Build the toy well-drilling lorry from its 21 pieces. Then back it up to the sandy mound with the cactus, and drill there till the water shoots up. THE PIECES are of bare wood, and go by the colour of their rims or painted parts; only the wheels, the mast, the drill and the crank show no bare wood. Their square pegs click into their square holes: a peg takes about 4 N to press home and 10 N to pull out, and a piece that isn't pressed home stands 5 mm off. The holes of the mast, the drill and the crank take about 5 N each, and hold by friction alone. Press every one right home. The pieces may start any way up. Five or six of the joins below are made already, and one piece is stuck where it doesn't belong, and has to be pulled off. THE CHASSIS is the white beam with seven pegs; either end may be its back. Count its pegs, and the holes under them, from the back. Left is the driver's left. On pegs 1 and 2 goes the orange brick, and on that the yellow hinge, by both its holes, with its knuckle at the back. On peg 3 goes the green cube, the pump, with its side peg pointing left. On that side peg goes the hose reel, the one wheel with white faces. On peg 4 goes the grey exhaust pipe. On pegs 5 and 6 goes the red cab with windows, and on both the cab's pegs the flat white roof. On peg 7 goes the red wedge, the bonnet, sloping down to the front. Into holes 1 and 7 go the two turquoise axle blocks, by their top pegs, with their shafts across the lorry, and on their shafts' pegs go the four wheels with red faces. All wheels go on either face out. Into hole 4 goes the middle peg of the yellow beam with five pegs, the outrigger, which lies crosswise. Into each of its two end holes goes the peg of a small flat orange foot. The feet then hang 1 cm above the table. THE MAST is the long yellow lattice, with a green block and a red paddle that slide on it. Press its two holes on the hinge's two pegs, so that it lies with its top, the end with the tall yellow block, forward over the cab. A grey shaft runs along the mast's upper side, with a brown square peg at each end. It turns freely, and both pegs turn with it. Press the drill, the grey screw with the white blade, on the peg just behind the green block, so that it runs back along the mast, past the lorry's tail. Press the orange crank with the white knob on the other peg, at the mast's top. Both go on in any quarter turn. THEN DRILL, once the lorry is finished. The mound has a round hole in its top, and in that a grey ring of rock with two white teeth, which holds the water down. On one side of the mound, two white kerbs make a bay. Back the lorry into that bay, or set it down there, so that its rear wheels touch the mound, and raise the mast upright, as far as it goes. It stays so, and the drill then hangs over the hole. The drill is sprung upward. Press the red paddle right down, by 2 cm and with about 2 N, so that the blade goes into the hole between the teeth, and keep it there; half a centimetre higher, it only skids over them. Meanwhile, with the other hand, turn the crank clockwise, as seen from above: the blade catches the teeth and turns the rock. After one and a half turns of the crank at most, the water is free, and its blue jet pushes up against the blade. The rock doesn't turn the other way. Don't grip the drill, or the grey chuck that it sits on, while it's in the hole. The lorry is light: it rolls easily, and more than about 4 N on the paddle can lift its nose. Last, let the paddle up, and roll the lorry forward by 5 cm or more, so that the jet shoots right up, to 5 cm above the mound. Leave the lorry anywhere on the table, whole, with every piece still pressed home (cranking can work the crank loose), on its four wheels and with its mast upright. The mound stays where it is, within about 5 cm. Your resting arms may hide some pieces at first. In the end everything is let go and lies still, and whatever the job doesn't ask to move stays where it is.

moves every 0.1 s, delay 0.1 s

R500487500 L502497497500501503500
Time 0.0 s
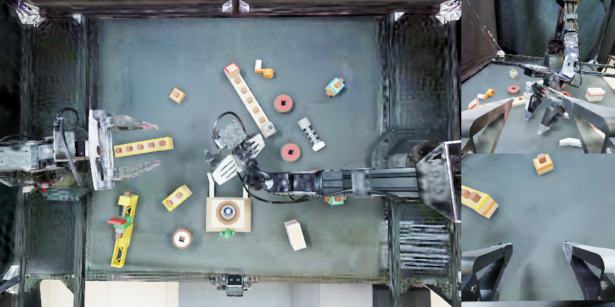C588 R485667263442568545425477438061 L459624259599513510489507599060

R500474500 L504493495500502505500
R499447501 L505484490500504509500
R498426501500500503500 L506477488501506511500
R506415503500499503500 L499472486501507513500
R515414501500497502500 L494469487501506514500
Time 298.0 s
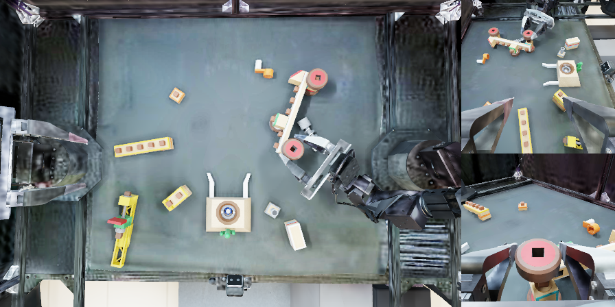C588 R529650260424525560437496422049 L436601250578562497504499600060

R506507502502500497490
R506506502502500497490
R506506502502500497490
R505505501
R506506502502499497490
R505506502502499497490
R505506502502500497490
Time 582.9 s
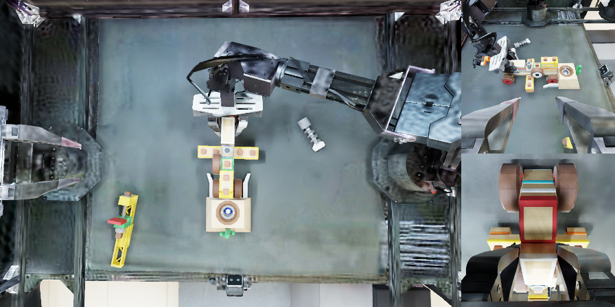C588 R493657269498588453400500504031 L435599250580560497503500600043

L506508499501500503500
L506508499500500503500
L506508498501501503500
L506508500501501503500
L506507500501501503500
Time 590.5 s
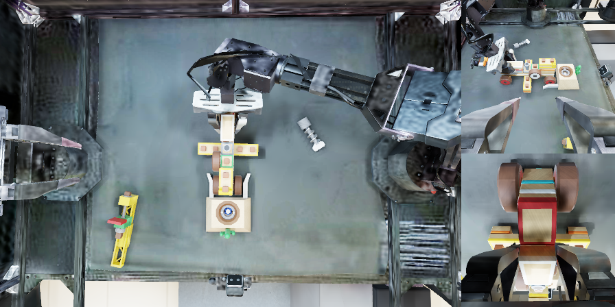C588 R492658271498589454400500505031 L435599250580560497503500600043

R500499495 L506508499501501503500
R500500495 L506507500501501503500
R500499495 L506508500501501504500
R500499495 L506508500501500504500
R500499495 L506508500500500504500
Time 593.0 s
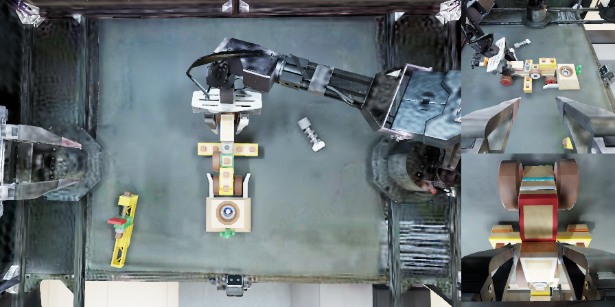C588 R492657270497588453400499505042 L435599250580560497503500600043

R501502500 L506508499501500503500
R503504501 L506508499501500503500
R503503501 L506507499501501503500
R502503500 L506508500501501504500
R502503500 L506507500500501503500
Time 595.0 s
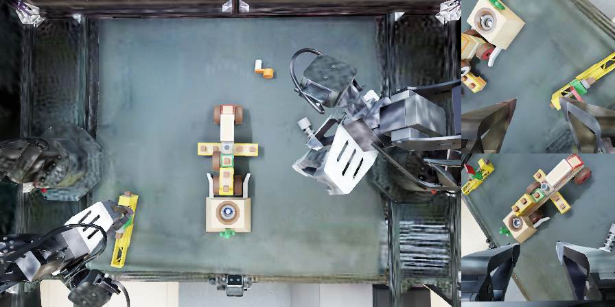C588 R527602252453588490445462426043 L438633218524597499578481559051

R551498491524477517500 L481542465523529515500
R548504494524479516500 L478541469524529514500
R545510495524479515500 L475541470524529513500
R536514497522482513500 L473540475524528511500
R529517499520485511500 L472538478524528510500
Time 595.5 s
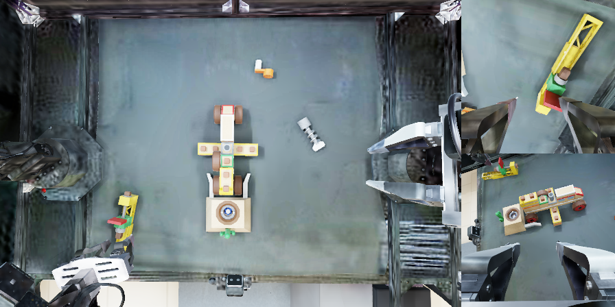C588 R550597248430571499483482403043 L428649205508596526598488515051

R520517501515489508500 L474534483522525508500
R513517501512492505500 L477531487520522507500
R504516502507496500500 L487529495513514504500
R498514502504498498500 L495528501507507502500
R495514501503499496500 L500520504503503501500
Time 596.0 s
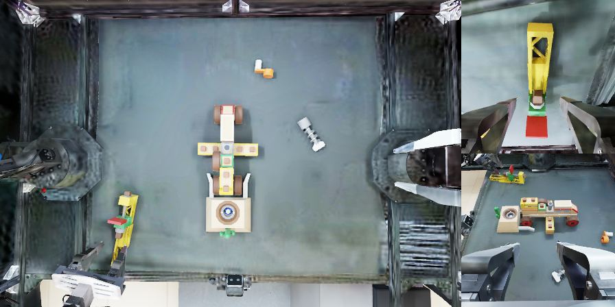C588 R560598247420560501498498400043 L419662199509588547598499482051

R494514502502500495500 L499512506503501500500
R494513501501500495500 L499506506
R494513501501500495500 L499505505503501501500
R494514501501500495500 L498504505
R494513501501500495500 L499504505
R494513501501500495500 L498504506503500501500
R494513501501500495500 L499504506
R494513501501500495500 L498504505
R494513501501500495500 L498504505
R494513500500500496500 L499504506
R494513501501500496500 L499504506
R494513501501500495500 L498504506503500500500
R494513501501500495500 L498504505
R494512500501500495500 L499504506
R493512500500500495500 L499510508503500501500
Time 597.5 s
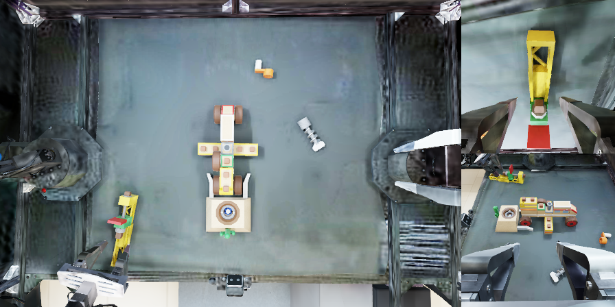C588 R560598248420560501498500400043 L419665198510588547598499481051

R493512501501499495500 L499515509503500501500
R493513501501500495500 L499518512504500501500
R493512502501501496500 L499519513505500501500
R493512501501500496500 L499519513504500500500
R493512501501500495500 L499520513504499500500
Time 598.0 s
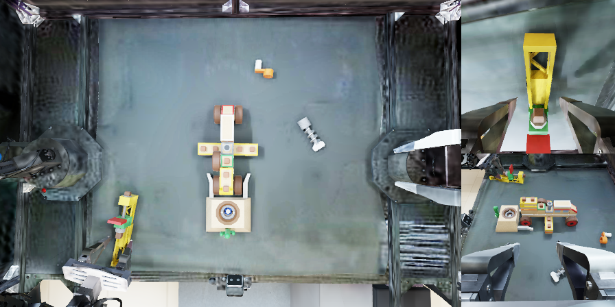C588 R560598247420560501498500400043 L419670200510587548598500481051

R494513501501500495500 L499514511504499500500
R494513501501500495500 L499509509504500501500
R494513501501500495500 L499505507503500501487
R494512502501500495500 L499503506503500501487
R494513502501500495500 L499503505503500501460
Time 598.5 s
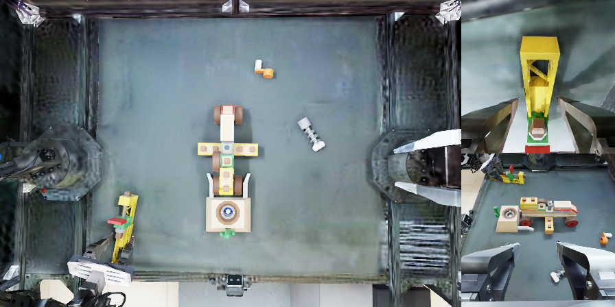C588 R560598247420560501498500400043 L419673201510587548598500481043

R493512502501500495500 L499503506503500501461
R493512502501500495500 L499503505503500500470
R493513501501500495500 L499503504503501500470
R494512502501500496500 L499503505503500501470
R493512501501500496500 L499503505
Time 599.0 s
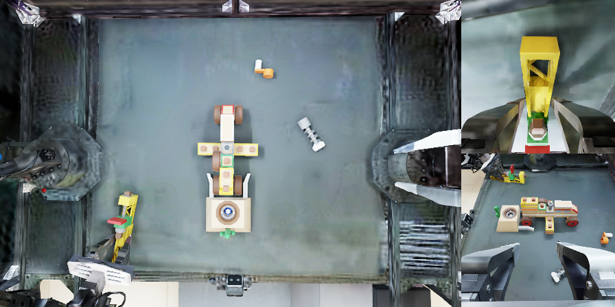C588 R560598247420560501499499400043 L419673201509587549598500482031

R493513502501500495500 L500503504
R494513502501500495500 L500503504
R494513502501500495500 L500503504
R494512502501501495500 L500503503
R494512502502500495500 L499503504
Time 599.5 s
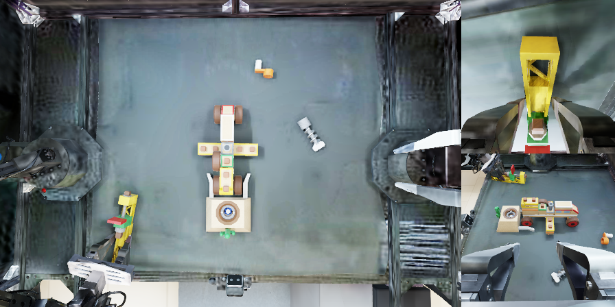C588 R560598247420560501499499400043 L419673201509587549598500482031

R494513501501500495500 L499503504
R494512501501500496500 L500503504
R493513501501500495500 L499503504
R493513501501500495500 L500503504
R493512501501500495500 L499503504
R493512501501500495500 L499503504
R493512501501500495500 L500503504
R493512501501500495500 L501489501501500500490
R493512500501500496500 L502475500500500500490
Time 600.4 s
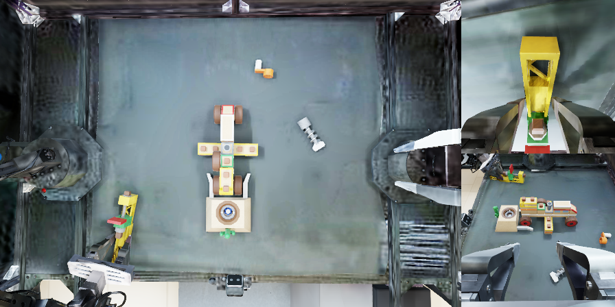C588 R560598248420560501498500400043 L419673202509586550598500482031

R493512500500500495500 L524464495498500499490
R494512500501499495500 L545458490496501498490
R494513501501500495500 L560457495497500496490
R493512502501500495500 L566455500497499495490
R493512501501500495500 L566454507498499495490
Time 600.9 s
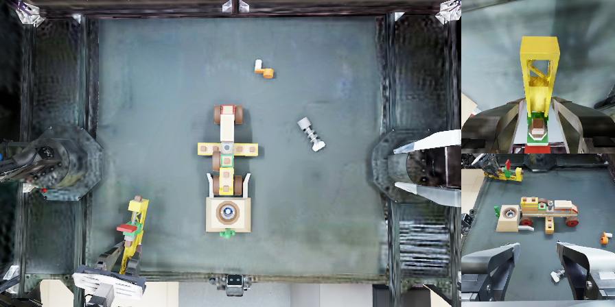C588 R560598247420560501499500400043 L434659200510587548598499481031

R493512502501500495500 L565453513499499495490
R493512502501500496500 L562452520500498494490
R493512502501500496500 L559453525500497494490
R493513502501500495500 L555454532502497495490
R494512502501500495500 L553453536502496495490
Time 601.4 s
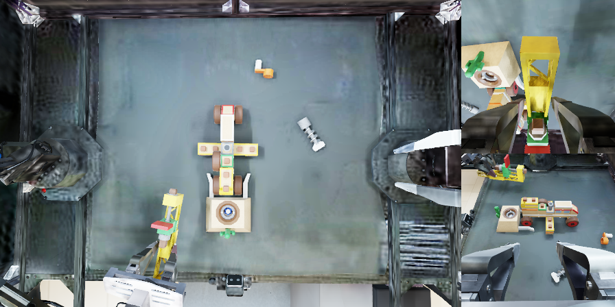C588 R560598247420560500499499400043 L460639207514588546598493483031

R494513502501501495500 L550460543503495497490
R494512502501501496500 L550467549503494498490
R494513501501500495500 L547482555503492502490
R493512501501500495500 L545493558502491504490
R493512501501500495500 L536510549501493506490
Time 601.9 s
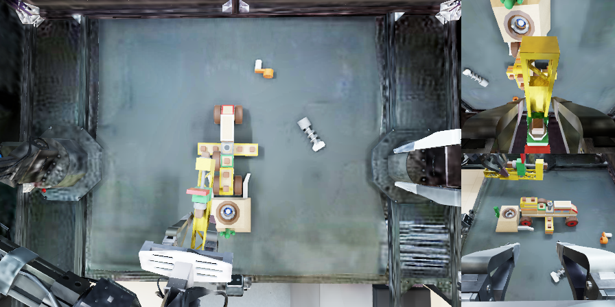C588 R560598247420560501498499400043 L481626226510586550599493491031

R493512501501500496500 L529520541500494507490
R493512501501500495500 L516526522500497505490
R493512501501500496500 L508526508
R493513501501500495500 L503515498
R494512501501500495500 L500509498
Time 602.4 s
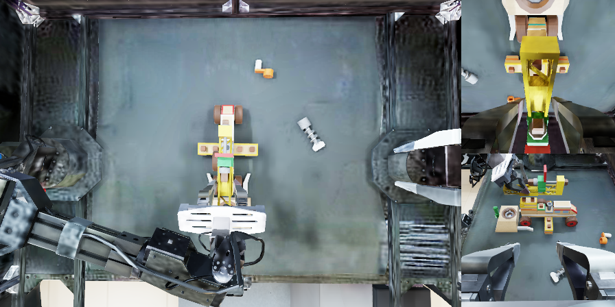C588 R560598248420560501498500400043 L491634240501586550600500498031

R494512501501500495500 L499503498
R494512500501500496500 L498502498
R493512500501500495500 L498502498
R493512500501499495500 L498502498
R493513502501500495500 L499501498
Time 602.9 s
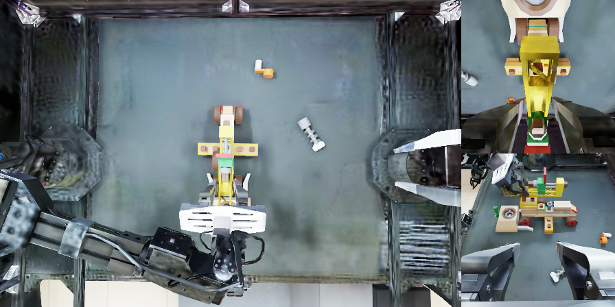C588 R560598247420560501499500400043 L491635240501587550600500498031

R493512502501500495500 L499501499
R493512502501500495500 L499501498
R493512501501500495500 L499502498
R493512502501500495500 L499501498
R493512502501500496500 L499501498
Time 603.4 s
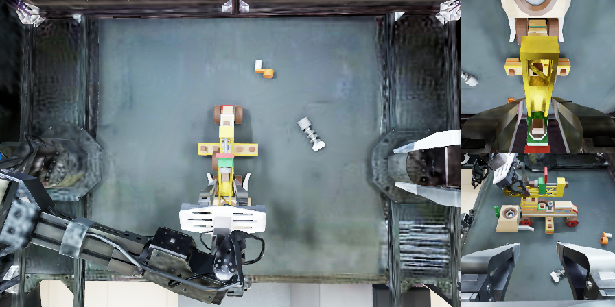C588 R560598247420560501499500400043 L491635240501587550600500498031

R493513502501500495500 L498502498
R494512502501500495500
R494513501501500495500 L499501498
R493513502501501495500 L498501499
R493512502501501496500 L499501498
